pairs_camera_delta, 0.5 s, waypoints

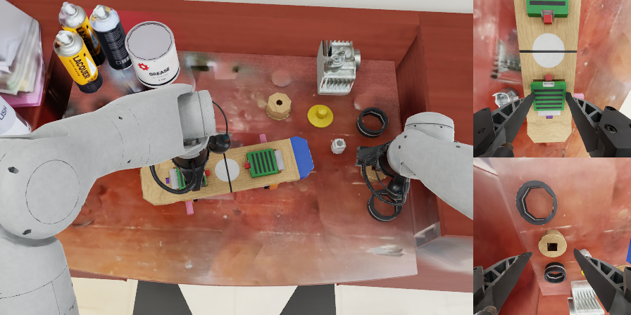R 322 18 961, 5 12 99, -99 -15 6, 81. L -94 32 956, -3 39 92, 19 91 -38, 59. Camera 972, 0 -38 -93

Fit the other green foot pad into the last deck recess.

R: position x=-1 y=+1 z=+0 rotation rx=+0.0 ry=+0.0 rz=+0.1 grip=-1 | L: position x=+2 y=+3 z=+7 rotation rx=-1.4 ry=-6.3 rz=+2.8 grip=-41
